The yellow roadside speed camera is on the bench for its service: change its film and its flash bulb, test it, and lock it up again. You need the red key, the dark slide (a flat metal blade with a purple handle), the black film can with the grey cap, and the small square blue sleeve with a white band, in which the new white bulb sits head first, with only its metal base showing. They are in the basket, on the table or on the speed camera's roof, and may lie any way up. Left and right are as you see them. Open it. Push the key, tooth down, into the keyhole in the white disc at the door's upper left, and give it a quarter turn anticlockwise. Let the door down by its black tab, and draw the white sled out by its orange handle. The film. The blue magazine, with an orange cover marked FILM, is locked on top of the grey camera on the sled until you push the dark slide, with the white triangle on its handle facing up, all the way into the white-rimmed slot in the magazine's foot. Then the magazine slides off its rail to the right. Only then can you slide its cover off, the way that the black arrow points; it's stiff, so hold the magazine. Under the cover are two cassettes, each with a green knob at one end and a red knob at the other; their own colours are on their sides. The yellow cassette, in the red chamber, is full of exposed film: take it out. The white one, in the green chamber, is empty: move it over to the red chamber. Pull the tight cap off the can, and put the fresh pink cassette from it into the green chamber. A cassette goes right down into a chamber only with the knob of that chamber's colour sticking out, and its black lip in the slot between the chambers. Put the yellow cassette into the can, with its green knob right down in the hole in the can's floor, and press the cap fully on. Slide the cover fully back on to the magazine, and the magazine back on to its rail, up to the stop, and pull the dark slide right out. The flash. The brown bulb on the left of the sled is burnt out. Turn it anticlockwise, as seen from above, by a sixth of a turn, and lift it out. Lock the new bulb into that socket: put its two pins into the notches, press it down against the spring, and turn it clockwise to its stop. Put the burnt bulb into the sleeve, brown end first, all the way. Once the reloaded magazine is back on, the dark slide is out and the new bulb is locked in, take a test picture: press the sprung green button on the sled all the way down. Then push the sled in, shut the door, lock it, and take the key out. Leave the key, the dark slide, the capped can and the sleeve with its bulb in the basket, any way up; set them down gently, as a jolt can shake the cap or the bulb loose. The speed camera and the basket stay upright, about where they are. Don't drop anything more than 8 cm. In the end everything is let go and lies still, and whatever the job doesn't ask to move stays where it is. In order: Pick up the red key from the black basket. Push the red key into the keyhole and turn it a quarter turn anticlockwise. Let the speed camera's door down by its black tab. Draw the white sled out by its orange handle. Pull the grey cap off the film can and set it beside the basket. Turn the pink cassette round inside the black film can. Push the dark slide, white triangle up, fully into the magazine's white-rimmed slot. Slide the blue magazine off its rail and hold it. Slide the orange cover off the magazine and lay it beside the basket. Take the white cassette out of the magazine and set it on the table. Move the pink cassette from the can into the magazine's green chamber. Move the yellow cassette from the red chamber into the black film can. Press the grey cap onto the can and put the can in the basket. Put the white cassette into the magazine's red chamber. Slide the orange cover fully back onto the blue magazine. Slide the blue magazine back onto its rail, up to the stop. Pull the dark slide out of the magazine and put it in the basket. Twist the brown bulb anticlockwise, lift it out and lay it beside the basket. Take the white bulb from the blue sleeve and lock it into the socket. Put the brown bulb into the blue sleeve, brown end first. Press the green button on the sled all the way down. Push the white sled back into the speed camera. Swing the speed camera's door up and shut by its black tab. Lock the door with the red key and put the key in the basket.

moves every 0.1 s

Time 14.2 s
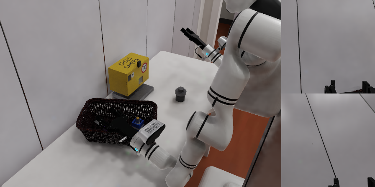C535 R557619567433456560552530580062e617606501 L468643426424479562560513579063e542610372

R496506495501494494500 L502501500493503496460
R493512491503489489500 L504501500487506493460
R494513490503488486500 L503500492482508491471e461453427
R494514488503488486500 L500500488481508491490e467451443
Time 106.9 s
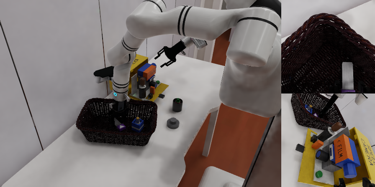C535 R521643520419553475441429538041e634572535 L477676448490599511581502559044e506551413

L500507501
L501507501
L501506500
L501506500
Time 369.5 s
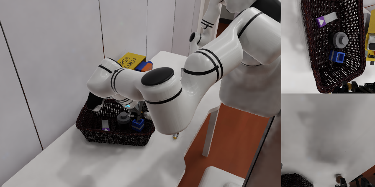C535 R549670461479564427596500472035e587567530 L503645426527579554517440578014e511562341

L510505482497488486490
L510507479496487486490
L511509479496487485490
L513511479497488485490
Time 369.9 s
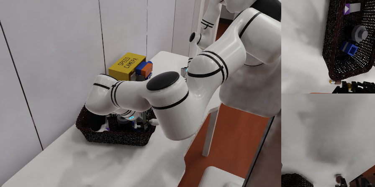C535 R549670461479564427596500472035e587567530 L506648419533577555494443582014e513563338

L514511481497488485490
L513512483496487485490
L512512485497487486490
L512513488497487486490
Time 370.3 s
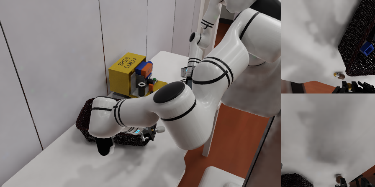C535 R549670461479564427596500472035e587567530 L512653411538571559465452581014e517567335

L512514489496487486490
L510514493496487487490
L509515494496487487490
L509516498496487486490
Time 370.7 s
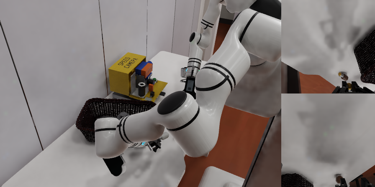C535 R549670461479564427596500472035e587567530 L515659408540568561445464575014e519570335

L508516500496487486490
L508516503495487487490
L507517505495487488490
L505518507495487488490
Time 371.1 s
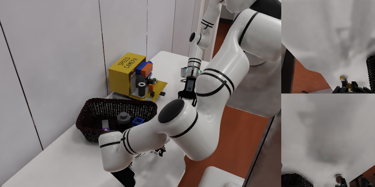C535 R549670461479564427596500472035e587567530 L518666408541565564426482565014e520576337

L504519509494487487490
L503518510496491491490
L501515509498496496490
L501513506498497497490
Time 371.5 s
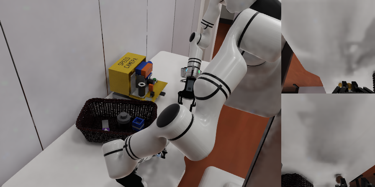C535 R549670461479564427596500472035e587567530 L520673411540564565416497555014e520582341

L501510504499498497490
L501509503499498498490
L501504503
L500504502
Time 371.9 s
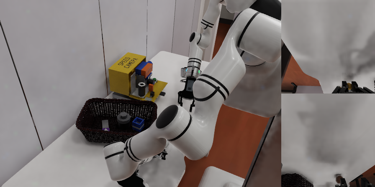C535 R549670461479564427596500472035e587567530 L520677412540564565415500552014e520585344

L499506501
L500506501
L501506501
L500505500
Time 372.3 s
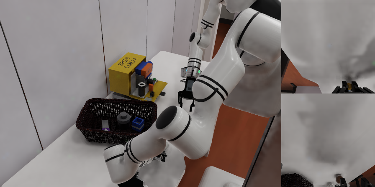C535 R549670461479564427596500472035e587567530 L520679412540564565414500552014e520586346

L500502501500501500514
L500500501500501500513
L500500501500500500511
hold
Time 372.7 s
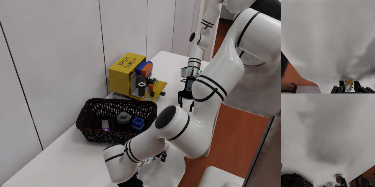C535 R549670461479564427596500472035e587568530 L520680412540564565415500552025e520587346

hold
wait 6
R493500487498503501500 L498496496
R485500474497505501500 L496491492
R484500466496506501500 L493489490
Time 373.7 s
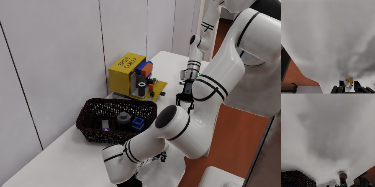C535 R546670457475563426595501469035e587569529 L519678410541564565415501552025e520586345

R490500480498504500500 L495493495
R491501480498504500500 L495488494
R485501474497506501500 L493482491
R484499464496506501500 L490479487
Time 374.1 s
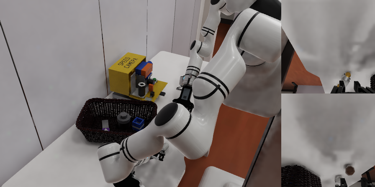C535 R539670445468559426592501461035e587575526 L517672407541564565415501552025e519582342

R492501479498504501500 L494487492
R491501479497504501500 L497496497
R486502476497506501500
R486500470497505501500
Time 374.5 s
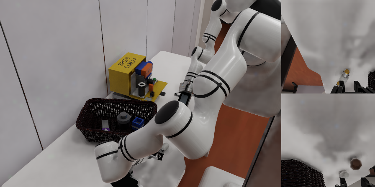C535 R534670436462556426589501455035e588582522 L516670406540564565415501552025e519580341

R491501479498503500500
R492501483498503500500
R491503487499503500500
R494502486499502500500
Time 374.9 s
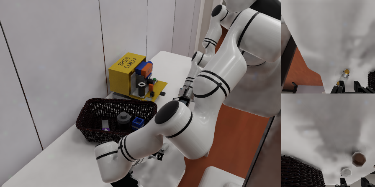C535 R531670429459554427588500452035e588586518 L516670406540564565415501552025e519580341

R494501489499502501500
R495501491
R496502493499502500500
R496501494
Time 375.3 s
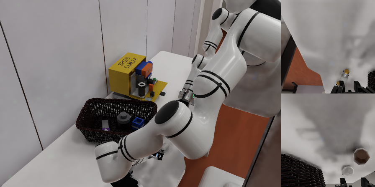C535 R528671425457553427586500449035e588589515 L516670406540564565415501552025e519580341

R497502494
R496501495
R496501495500501500500
R497500497
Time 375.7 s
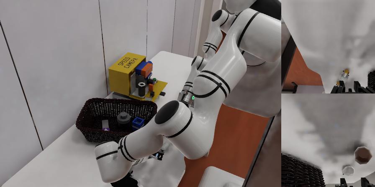C535 R527671423456553427586500449035e588590513 L516670406540564565415501552025e519580341

hold
hold
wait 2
R499502498500501500500
R498504496500502500500
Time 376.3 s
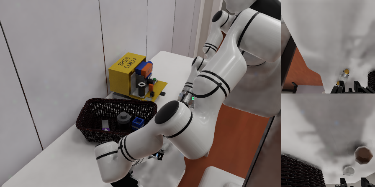C535 R527672423455553428585500448035e588591513 L516670406540564565415501552025e519580341

R498505496500502500500
R498505497500503500500
R498505497
R499505496500502500500
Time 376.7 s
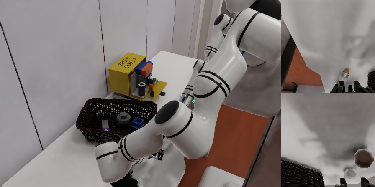C535 R526674421453553429583500445035e590594510 L516670406540564565415501552025e519580341

R498505496500502500500
R498505496
R497505497500502500500
R497504496
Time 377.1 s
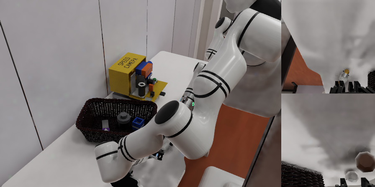C535 R525675420451553430582500443035e591596508 L516670406540564565415501552025e519580341

R498505496
R498505497
R498504496
R498504495
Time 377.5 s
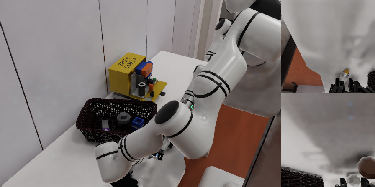C535 R524677419451553431581500442035e591597505 L516670406540564565415501552025e519580341

R498504495
R499503495
R499503495
R499502497500500500464
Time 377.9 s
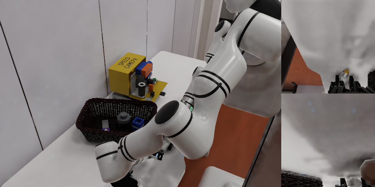C535 R523679417451553431581500442035e590598503 L516670406540564565415501552025e519580341

R500501498500500500464
R500500500500500500478
R500501501500500500479
R500501501500500500479
R500500500500500500479
